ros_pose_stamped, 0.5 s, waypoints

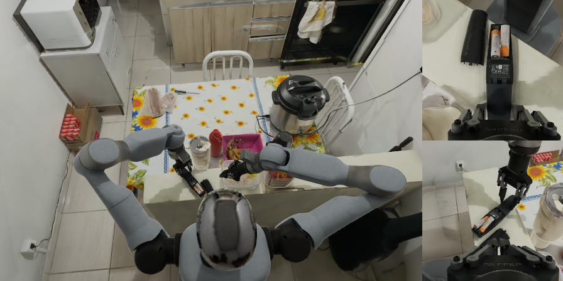R 324 -25 159, 13 64 -76, 97 -22 -2, 5. L 399 139 25, -17 -12 -98, -55 83 0, 41. Camera -128 30 1229, 51 -2 -86, -7 -100 -2
right_pose: {position: {x: 0.3236, y: -0.0247, z: 0.1593}, orientation: {x: -0.735, y: -0.581, z: -0.267, w: 0.224}}
right_gripper: {position: 0.0052}
left_pose: {position: {x: 0.3989, y: 0.1394, z: 0.0251}, orientation: {x: 0.288, y: -0.952, z: 0.030, w: 0.099}}
left_gripper: {position: 0.0408}

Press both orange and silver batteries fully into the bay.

right_pose: {position: {x: 0.3154, y: 0.0010, z: 0.1443}, orientation: {x: -0.751, y: -0.571, z: -0.257, w: 0.208}}
right_gripper: {position: 0.0042}
left_pose: {position: {x: 0.3974, y: 0.1475, z: 0.0331}, orientation: {x: 0.301, y: -0.948, z: 0.031, w: 0.102}}
left_gripper: {position: 0.0282}
